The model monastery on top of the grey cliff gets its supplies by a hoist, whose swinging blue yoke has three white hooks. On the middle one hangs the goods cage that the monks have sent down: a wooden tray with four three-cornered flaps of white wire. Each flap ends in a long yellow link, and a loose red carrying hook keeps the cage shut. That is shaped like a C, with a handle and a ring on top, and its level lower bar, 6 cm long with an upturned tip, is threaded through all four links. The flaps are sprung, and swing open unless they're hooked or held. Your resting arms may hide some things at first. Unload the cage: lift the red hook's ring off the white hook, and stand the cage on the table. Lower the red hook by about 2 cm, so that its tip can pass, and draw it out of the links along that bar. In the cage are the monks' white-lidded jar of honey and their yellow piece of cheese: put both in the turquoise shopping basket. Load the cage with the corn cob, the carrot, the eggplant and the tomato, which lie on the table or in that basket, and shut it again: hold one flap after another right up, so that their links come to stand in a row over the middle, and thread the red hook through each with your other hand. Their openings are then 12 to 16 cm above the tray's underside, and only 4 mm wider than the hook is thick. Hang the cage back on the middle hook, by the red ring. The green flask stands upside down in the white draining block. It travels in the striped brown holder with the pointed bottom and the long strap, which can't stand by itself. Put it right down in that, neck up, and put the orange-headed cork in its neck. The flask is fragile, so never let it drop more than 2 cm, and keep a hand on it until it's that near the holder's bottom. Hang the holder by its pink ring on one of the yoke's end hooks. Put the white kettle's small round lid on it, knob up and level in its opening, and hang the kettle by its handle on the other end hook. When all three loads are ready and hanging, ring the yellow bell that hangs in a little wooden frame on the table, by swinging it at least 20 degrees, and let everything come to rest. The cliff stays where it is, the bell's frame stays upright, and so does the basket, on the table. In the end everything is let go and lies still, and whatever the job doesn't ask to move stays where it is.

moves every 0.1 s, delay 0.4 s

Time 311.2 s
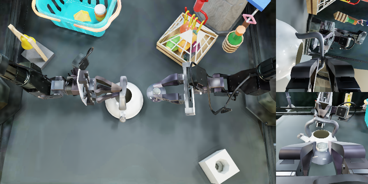C574 R513689307402522500500499400021 L489687306600500499500598479007

R498499499
hold
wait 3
R488503500
R476505499
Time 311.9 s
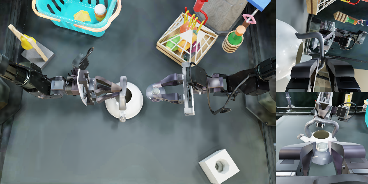C574 R513688307402522500500499400021 L489687306600500499500598479007

R472506499
R473505499500501500490
R484504500
R488503500
R488502501
R486502502
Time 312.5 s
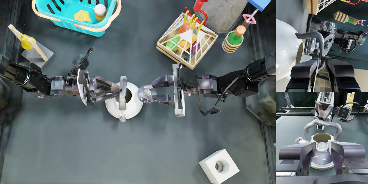C574 R504690307402522500499498400021 L489687306600500499500598479007

R487502502
R490501503
R492501504
R493501504
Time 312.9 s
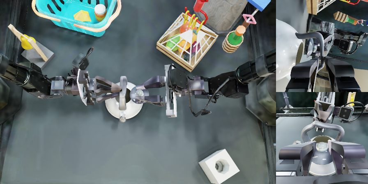C574 R500691306402522500499498400021 L489687306600500499500598479007

R492500505
R493500505501501500490
R496500506
R498500505
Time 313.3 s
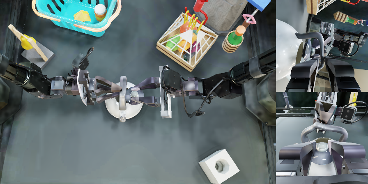C574 R496692306402522500500498400021 L489687306600500499500598479007

R501498505
R503498504
R503498504
R502497504
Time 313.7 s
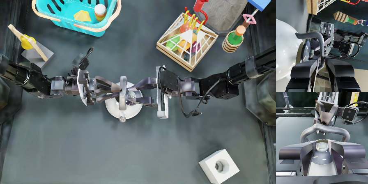C574 R495692305402522500500499400021 L489687306600500499500598479007

R502497504
R502497504
R502496504
R502496504
R502498504
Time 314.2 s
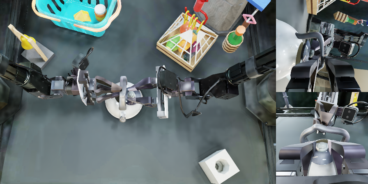C574 R495692306402522500500499400021 L489687306600500499500598479007

R502497504
R502497504
R502497504
R502497504
R502497504
R502497504
R502497504
R502497504
R502497504
R502497504
R502498504
R499497507
R496498509500502500490
R493498508
R491499507
R491499507
R492499507
R493500506
R494501506
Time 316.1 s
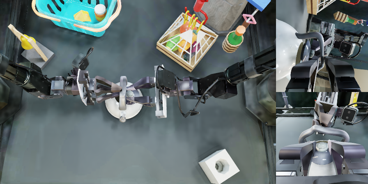C574 R493692306402522500500499400021 L489687306600500499500598479007

R494501506
R495502505501500500490
R496503505
R496502505
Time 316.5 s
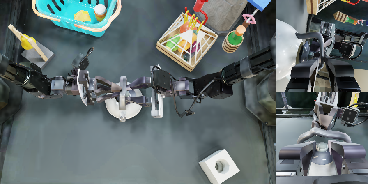C574 R490692306402521500499499400021 L489687306600500499500598479007

R498503504
R499504503500501501490
R499503503
R499503502
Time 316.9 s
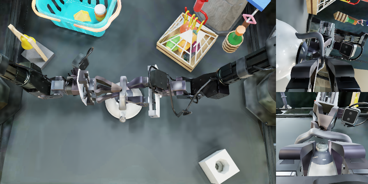C574 R488693307402522500499499400021 L489687306600500499500598479007

R501504501
R502504500499501498490
R502504499
R501503500
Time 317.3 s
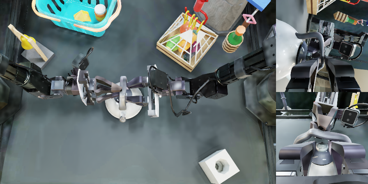C574 R488693307402520500499499400021 L489687306600500499500598479007

R502503500
R502504500
R502504500
R502503500
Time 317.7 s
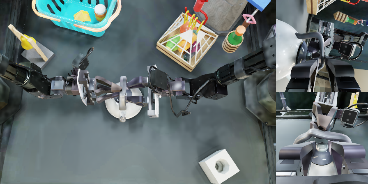C574 R488693307402519501499499400021 L489687306600500499500598479007

R502503500
R502504500
R501503500
R502504500
R502504500
R502504500
R502504500
R502503500
R502503500
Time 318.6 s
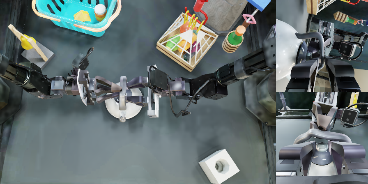C574 R488693307402520501499499400021 L489687306600500499500598479007

R502503500500500499514
R502504500500500498510
R502503500500500499507
R501502502
R501501502
R501501502
hold
R502501501
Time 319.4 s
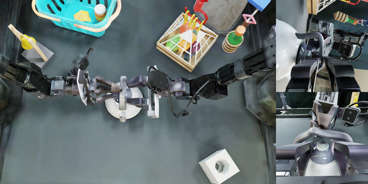C574 R488693307402521501499499400030 L489687306600500500500598479007

hold
R501502501
R501501502
R501501501
R501501502
R501501502
R501501502
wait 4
R510498500 L500497500
R519495500 L501494499499500499493
R531491499 L501494500
R536485498 L501495499
R527482497500500503500 L501495499
R527479495500499503508 L501495499500500499514
R531477496500499502508 L501495499500500499509
R534476495501499502505 L501495499500500498506
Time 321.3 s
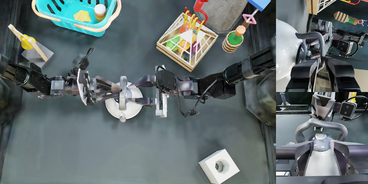C574 R498694308403524502498498400030 L489687306600501499499598479007

R533474496501499502523 L495493499
R532471495501498501522 L490493499
R531469496500499501513 L486496499
R518479497 L486496502
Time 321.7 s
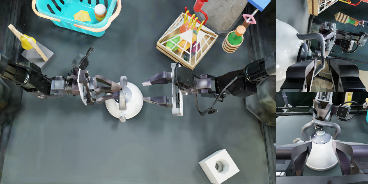C574 R509688307403523502497498400038 L489687306600501500499598479016

R505488497501499502500 L488494506499502499500
R499496498 L496496513499501499505
R498497497 L503498517499501499505
R498497497 L503500512
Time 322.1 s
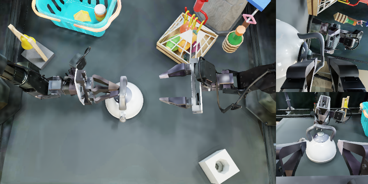C574 R519679307403523502498498400059 L486687306600500500500598479016

R499497497 L507501506
R498497497 L510500502
R498497497 L512499500
R499497497 L512498500
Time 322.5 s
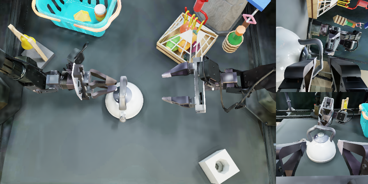C574 R519679307403523502497498400059 L485688312600501499499598479021

R498497497 L509497499
R499498497 L508496499
R498496497 L509497499499500499500
R499497497 L509497498
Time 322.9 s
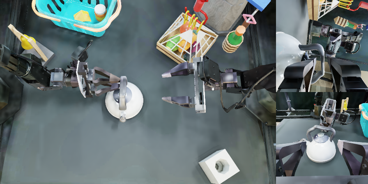C574 R519679307403523502497498400059 L488689312600501499499598479021

R499497497 L506497497
R498497497 L504497497
R498497497 L501495497
R498496497 L499494496
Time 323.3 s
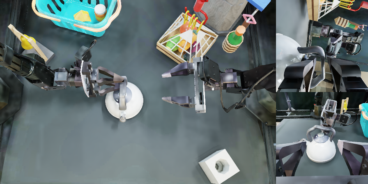C574 R519679307403523502497498400059 L491689313600502500498598479021

R499498497 L499494496
R498497497 L499493496
R498496497 L499493496
R498496497 L499493495
